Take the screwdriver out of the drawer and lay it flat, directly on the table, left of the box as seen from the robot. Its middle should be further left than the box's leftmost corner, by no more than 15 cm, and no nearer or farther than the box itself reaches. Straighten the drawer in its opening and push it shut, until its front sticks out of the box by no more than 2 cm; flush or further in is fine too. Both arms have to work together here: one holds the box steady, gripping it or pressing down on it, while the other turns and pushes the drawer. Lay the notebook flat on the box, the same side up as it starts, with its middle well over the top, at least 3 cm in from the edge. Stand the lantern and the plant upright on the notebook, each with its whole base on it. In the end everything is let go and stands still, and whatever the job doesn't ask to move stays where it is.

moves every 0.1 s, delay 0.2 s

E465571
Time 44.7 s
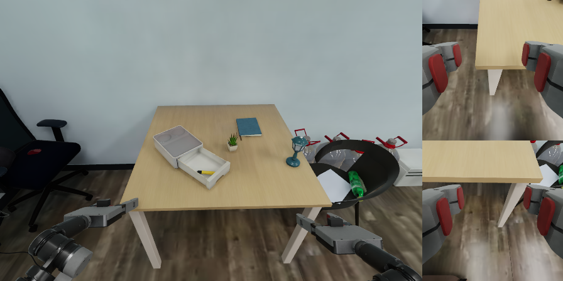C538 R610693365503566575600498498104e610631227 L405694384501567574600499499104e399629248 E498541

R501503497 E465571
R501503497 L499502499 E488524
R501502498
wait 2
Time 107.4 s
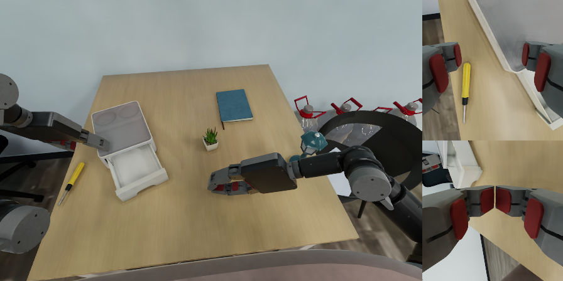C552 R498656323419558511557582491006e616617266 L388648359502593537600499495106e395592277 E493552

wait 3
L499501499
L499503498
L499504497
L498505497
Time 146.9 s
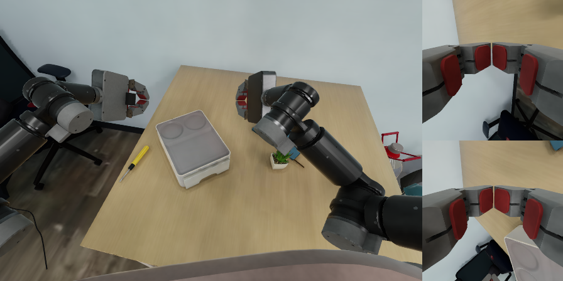C551 R530632410484566573498574433006e578599298 L435635416521567572482575436006e393585289 E493552

B500497479
B500497479
B500497479
B500497479
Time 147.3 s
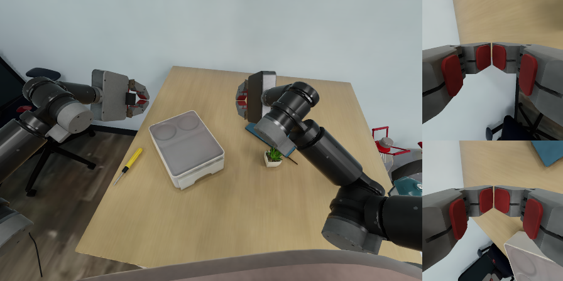C551 R530632410484566573498574433006e578599298 L435635416521567572482575436007e393585289 E493552

B500497479
B500497479
B500497480
B500497479
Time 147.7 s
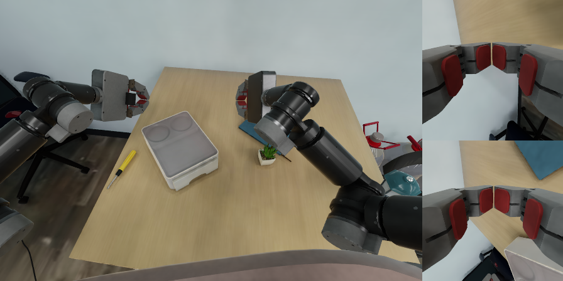C552 R528634406484566573498574433006e576601293 L433637411521567572482575436007e391587284 E493552

B500497479
B500497479
B500497479
B500497479
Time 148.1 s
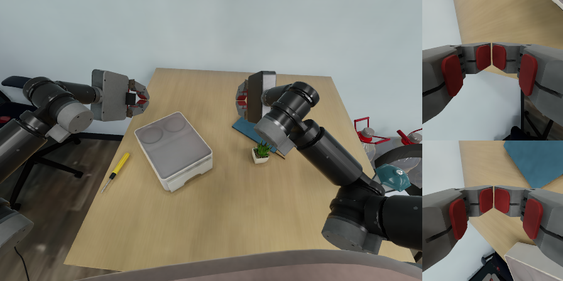C552 R528634406484566573498574433006e576601293 L434637411521567572482575436007e391587284 E493552

B500497479
B500497479
B501497480
B501497480
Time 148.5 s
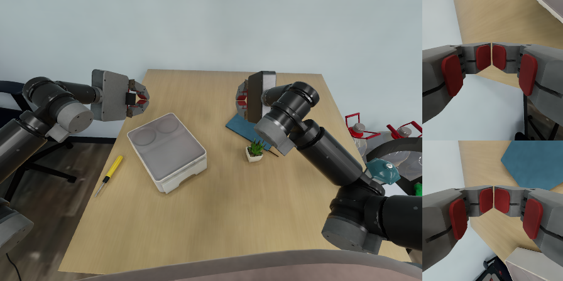C552 R525631404484566573498574433006e573598292 L430634410521567572482575436007e388584283 E493552

B500497479
B500497479
B500497479
B500497479
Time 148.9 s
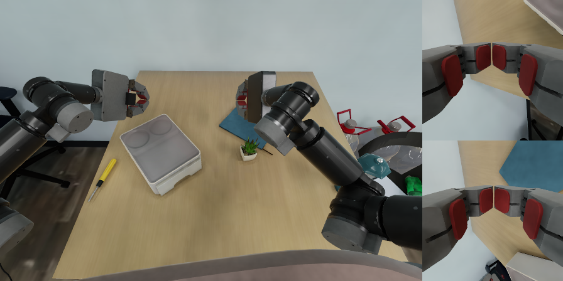C552 R525631404484566573498574433006e573598292 L430634410521567572482575436007e388584283 E493552

B500497479
B500497479
B500497479
B500497479
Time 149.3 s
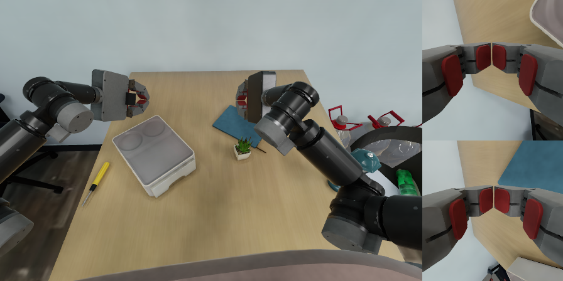C552 R533633399484566573498574433006e581600286 L438636404521567572482575436007e396586277 E493552

B500497479
B500497479
B500497479
B500497479
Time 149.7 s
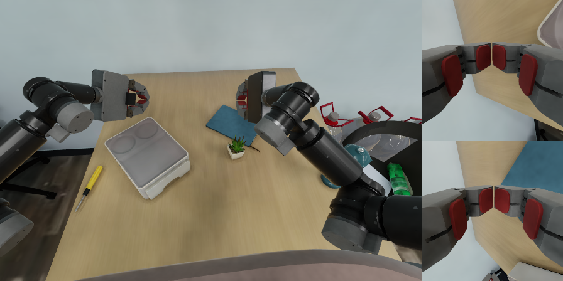C552 R526634406484566573498574433006e575602293 L432637411521567572482575436007e389587284 E493552

B500497480
B500498480
B500498479
B500497479
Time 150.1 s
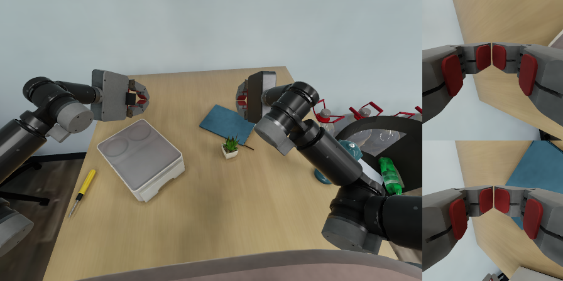C552 R525634406483566573499574433006e574602294 L431637411521567572482575436007e389587283 E493552

B500497479
B500497479
B500497479
B500497479
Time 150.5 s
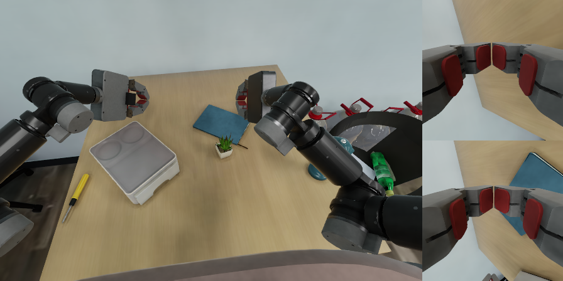C552 R529632402485566573498574433006e576599289 L434635408522567571481575436007e391584281 E493552

B500497479
B499497479
B499497479
B499497479
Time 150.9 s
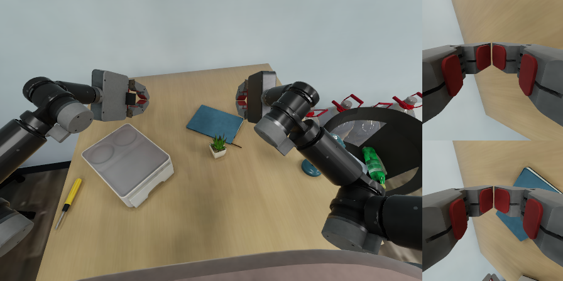C552 R529632402485566573498574433006e576599289 L434635408522567571481575436007e391584281 E493552

B499497479
B499497479
B499497480
B499497479
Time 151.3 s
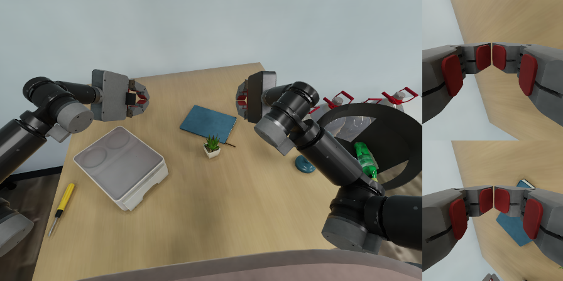C551 R530633405484566573498574433006e578601293 L435636411521567572482575436007e393586283 E493552

B499498479
B499498479
B499497479
B500497479
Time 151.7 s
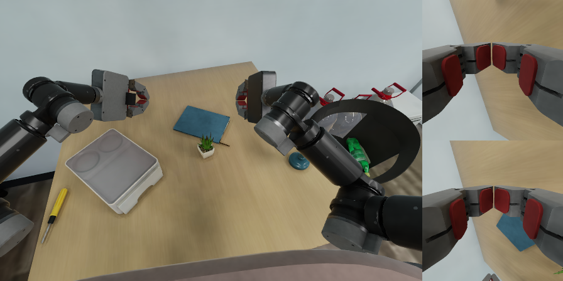C552 R529635403485566573498574433006e576603290 L434638410522567571481575436007e390588283 E493552

B500497480
B499497479
B499497479
B499497479
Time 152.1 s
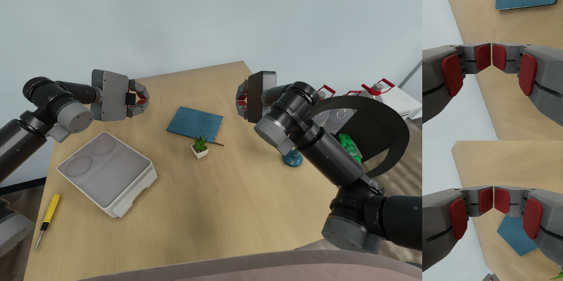C552 R525633406484566573499574433006e573600293 L430636411521567572482575436007e388585283 E493552

B499497479
B499497479
B499497479
B500498485
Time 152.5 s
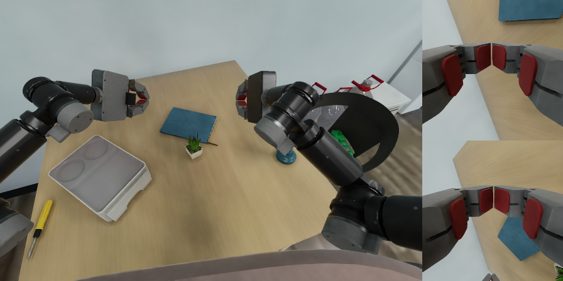C552 R525633406484566573499574433006e573600293 L430636411521567572482575436007e388585283 E493552

B500498491
hold
hold
hold
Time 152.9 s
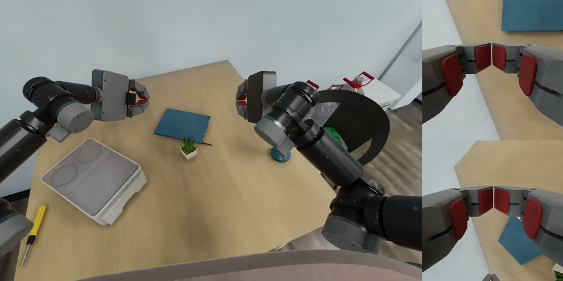C552 R529633404484566573499574433006e577600291 L434636409521567572482575436007e392586281 E493552

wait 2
L501510500
L502520501
L503533500
L504541500500498500500
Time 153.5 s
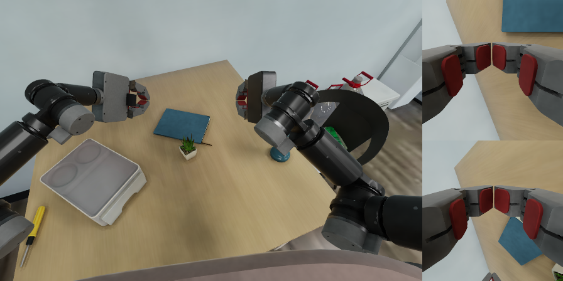C552 R528633404484566573499574433006e577600291 L434640409521566572482575436007e393588280 E493552

L503537499
L503531498
L501525499
L501521499
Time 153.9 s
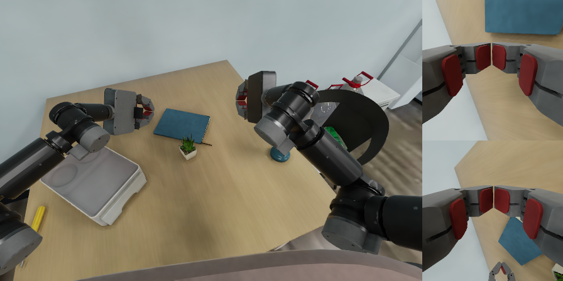C552 R528633404484566573499574433006e577600291 L435653409519566572483575436007e395592278 E493552

L500518499
L500517499
L500510500
L500503500
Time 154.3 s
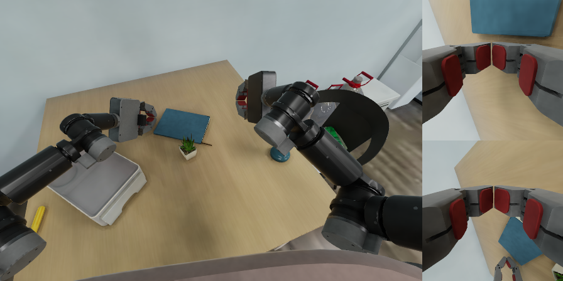C552 R528633404484566573499574433006e577600291 L435662409519566572483575436007e397594277 E493552

hold
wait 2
L500502500
L500503500
L500502500
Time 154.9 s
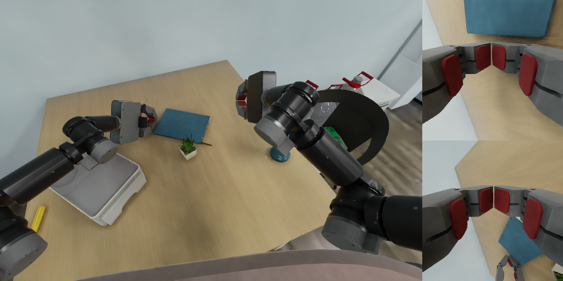C552 R528633404484566573499574433006e577600291 L435664409519567572483575436007e398594277 E493552

L500502500
L500503500
L500503500
L500502500
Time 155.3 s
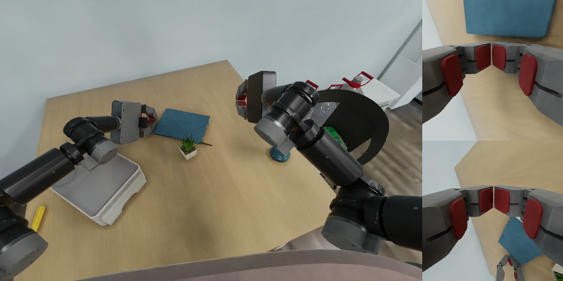C552 R528633404484566573499574433006e577600291 L435664409519566572483575436007e398594277 E493552

L500502500
L500502500
L500502500
L500502500
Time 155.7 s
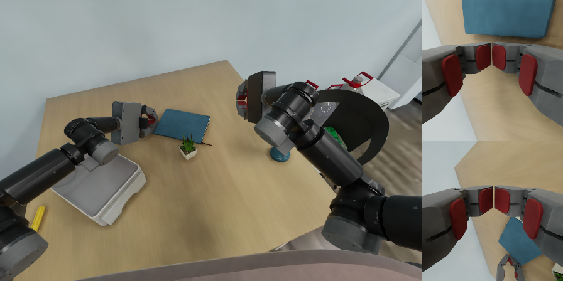C552 R528633404484566573499574433006e577600291 L435665409519566572483575436007e398594277 E493552

L500503500
L500500500
L500500500
hold
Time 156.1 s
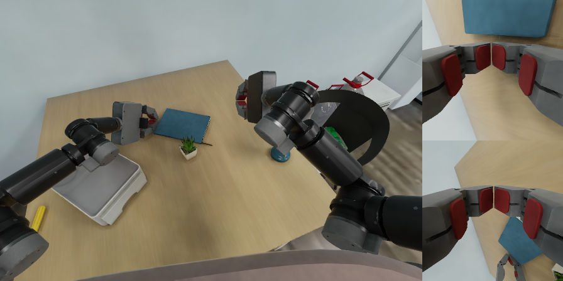C552 R528633404484566573499574433006e577600291 L436665409519566572483575436006e398594277 E493552

hold
L500497500
L500493500
L505496498
L510500496
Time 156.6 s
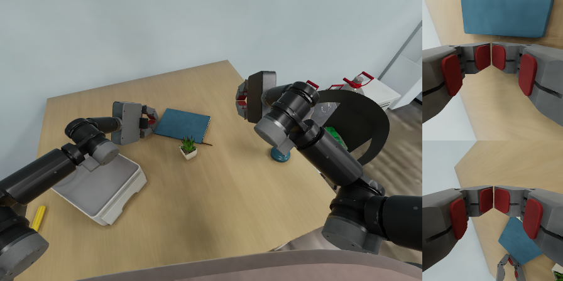C552 R528633404484566573499574433006e577600291 L436664409520567572483575436006e399595277 E493552

L512501494499498501500
L513501493499497500500
L516500492500495500500
L515501490500493500500
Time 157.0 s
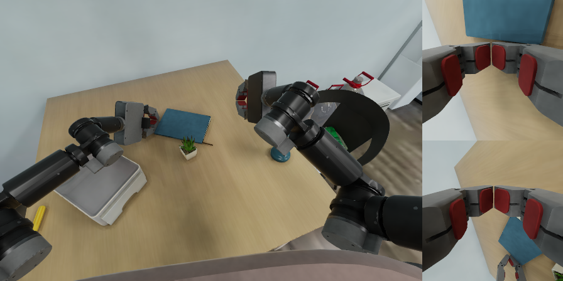C552 R528633404484566573499574433006e577600291 L438664407517567572484574435006e401596276 E493552

L517501489500494500500
L517501490500493500500
L518501491500493500500
L518501491500494500500
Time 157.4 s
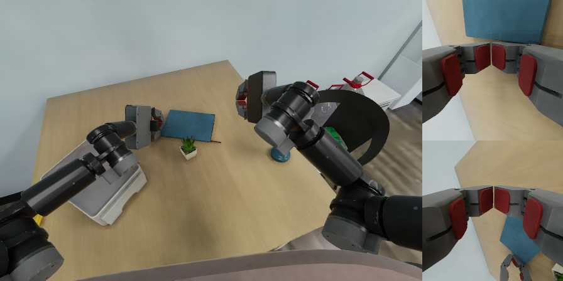C552 R528633404484566573499574433006e577600291 L445664403508567574493574433006e409599273 E493552

L516501491500495500500
L515500492500495500500
L503496496e497498503
L492492500e484501504
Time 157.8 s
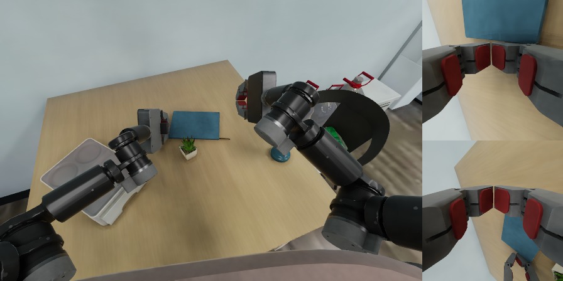C552 R528633404484566573499574433006e577600291 L451664399502567574498574433006e416599272 E493552

L491481501
L496473500
L498475501
L500479501
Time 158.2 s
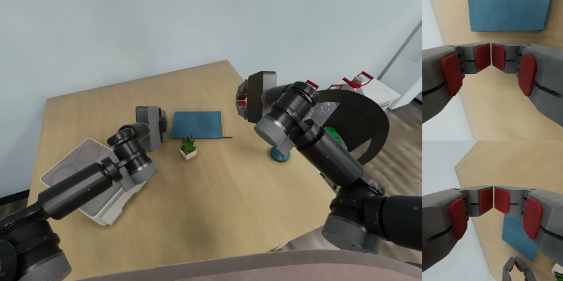C552 R528633404484566573499574433006e577600291 L450658398501567574499574433006e414598273 E493552

L501489501
L500497501e495499502
Le495500501
hold
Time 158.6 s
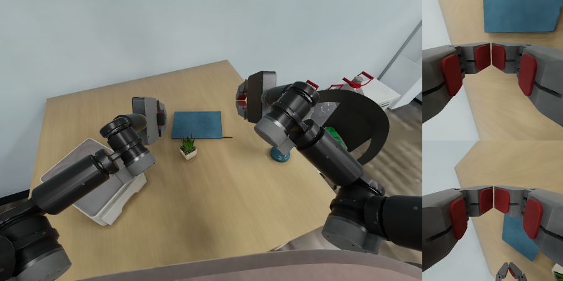C552 R528633404484566573499574433006e577600291 L450651399502567574499574433006e414596275 E493552

hold
hold
R494512504500501502500 L500504506500500496500
R490523507500502504500 L500507512500500491500
R485539510500503506500 L497512519500500487500
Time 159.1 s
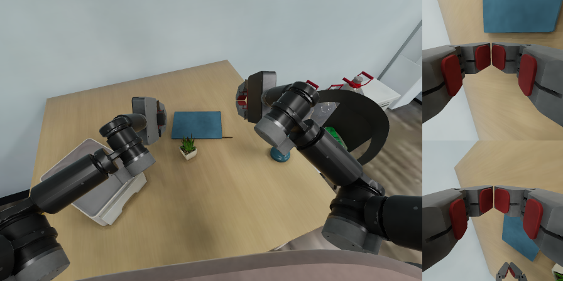C552 R528633404483566573498574433006e577601291 L450651399503567574500574433006e413596275 E493552

R480550513500504507500 L496517524500500484500
R485548509499503505500e503503498 L495518517499499489500
R489539507499502504500e504501502 L496518509499499494500
R494531505 L501517504
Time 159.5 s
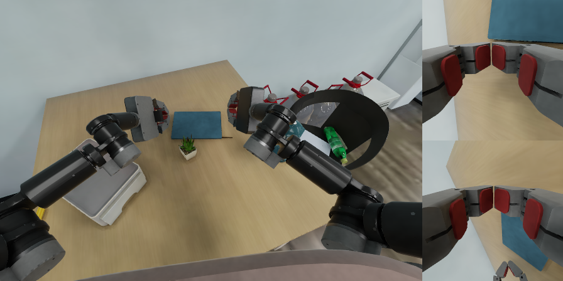C552 R519652409480564574486573433006e577603288 L449658408516565574515573433006e409595276 E493551

R496525501 L505515501
R492515500 L509509500
R488507500 L511504499
R492502500 L507501500
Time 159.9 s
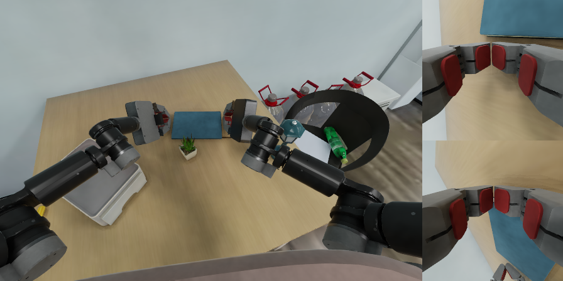C552 R517662410480564574485572433006e577603289 L451664409518565574517572432006e409594277 E493551

Re503499503 Le496499502
Re504500503 Le495500501
hold
hold
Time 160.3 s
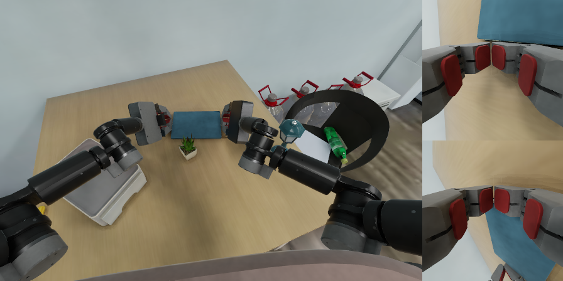C552 R515663411481564574485573433006e576602289 L452664409517565574517572432006e411593278 E493551

L501500500
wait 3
R496500499 L504501500
R496500500 L505501500
R498500500 L502499500
R498500500 L502499500
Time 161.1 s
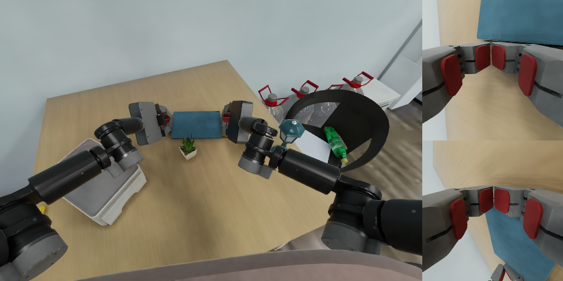C552 R515663411481564574485573433006e576601290 L452665409516566574516572432006e411592278 E493551

R498500500 L503500500
R498500499 L502500500
R498500499 L502499500
hold
